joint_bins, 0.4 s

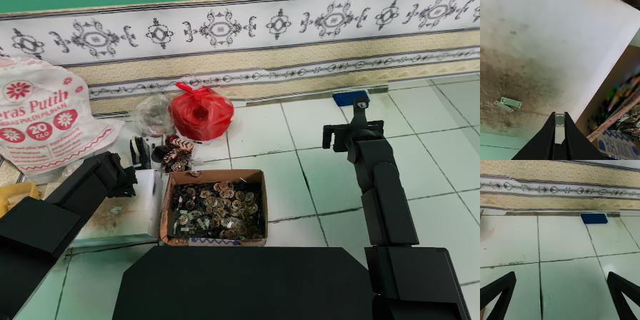R joints -6 9 -1 -90 0 1 39, 611 -277 352, 85 -10 -52, -1 -99 17, 99. L joints 18 -30 -26 56 51 24 -70, 478 384 161, -9 -7 -99, 43 -90 2, 9. Torso joints 294. Base. Camera 218 25 835, 50 0 -86, 1 -100 1

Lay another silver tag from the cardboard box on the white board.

128 128 128 128 128 128 128 253 143 121 131 88 133 99 140 19 128 128 128 128
